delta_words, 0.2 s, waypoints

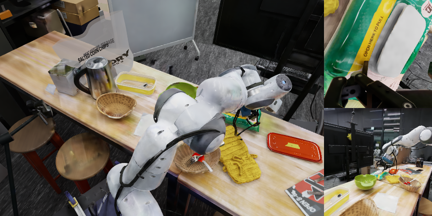R 429 797 757, -7 88 46, -11 -47 88, 89. Camera 860, 0 73 69, 100 0 0

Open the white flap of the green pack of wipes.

R left 6 away 10 tipaway 2
